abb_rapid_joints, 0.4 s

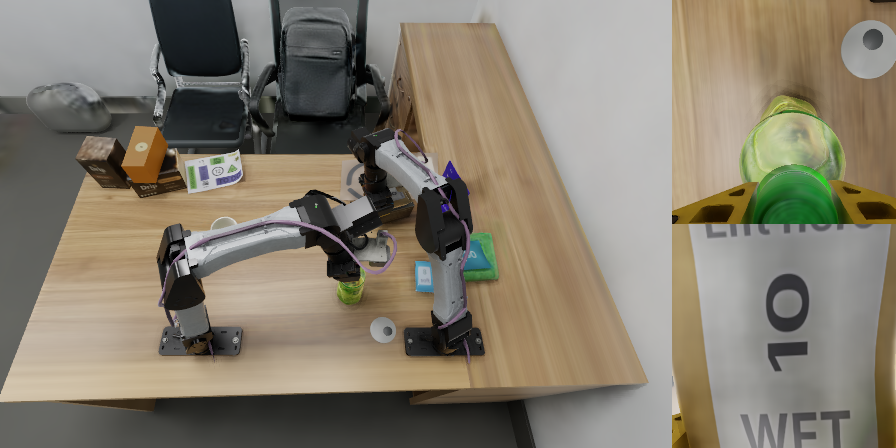R joints 26 123 107 -77 7 98, 373 -146 92, 3 -13 -99, -95 -32 1, 66. L joints -68 103 98 -68 7 20, 128 -66 186, 0 -32 -95, -100 0 0, 30. Camera -195 -10 945, 50 -2 -87, 0 -100 2
T_ROB_R: MoveAbsJ [26.4,122.6,107.5,-76.6,7.5,98.1], vmax, fine, tool0;
T_ROB_R: g_MoveTo 66.4;
T_ROB_L: MoveAbsJ [-68.3,102.6,98.0,-68.1,7.0,20.4], vmax, fine, tool0;
T_ROB_L: g_MoveTo 29.6;

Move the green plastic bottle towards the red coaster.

T_ROB_R: MoveAbsJ [26.2,123.2,106.3,-76.0,9.0,99.6], vmax, fine, tool0;
T_ROB_R: g_MoveTo 60.7;
T_ROB_L: g_MoveTo 23.7;
